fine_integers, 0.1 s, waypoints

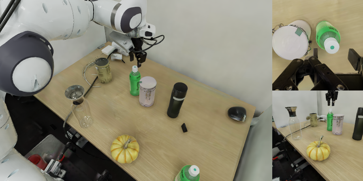R 652 8 242, 0 0 -100, 31 95 0, 58. Camera 102 -364 779, 55 37 -75, 56 -83 0
65238,838,24192,-4900,-31024,-24,5822

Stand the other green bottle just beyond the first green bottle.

64964,878,24043,-4755,-31067,-65,5771
